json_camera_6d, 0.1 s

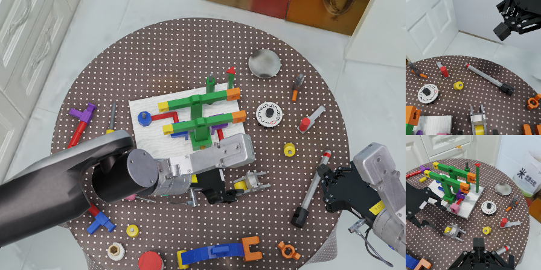R 198 61 919, -51 -46 73, 80 -57 19, 0. L 51 75 1006, 65 6 76, 22 94 -27, 47. Camera 1075, 0 -32 -95
{"right": {"position": [0.198, 0.061, 0.919], "rotation": [-0.332, -0.680, -0.654, 0.796, -0.574, 0.193], "gripper": 0.000}, "left": {"position": [0.051, 0.075, 1.006], "rotation": [0.725, -0.342, -0.598, 0.221, 0.938, -0.268], "gripper": 0.047}}

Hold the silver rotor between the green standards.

{"right": {"position": [0.198, 0.061, 0.919], "rotation": [-0.332, -0.680, -0.654, 0.796, -0.574, 0.193], "gripper": 0.000}, "left": {"position": [0.052, 0.080, 1.005], "rotation": [0.682, -0.420, -0.599, 0.293, 0.907, -0.303], "gripper": 0.048}}
